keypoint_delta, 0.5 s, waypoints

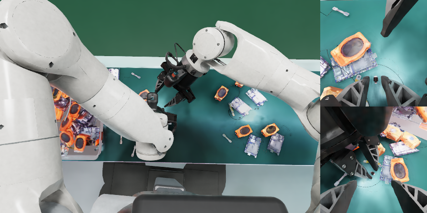R 14 696 210, -53 76 -37, -58 -1 81, 53. L -23 745 178, 1 88 47, 100 0 -2, 18. Camera 757, 0 97 25, 100 0 0

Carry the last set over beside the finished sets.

R433510526508500493499501498 L500500500505500500496500500
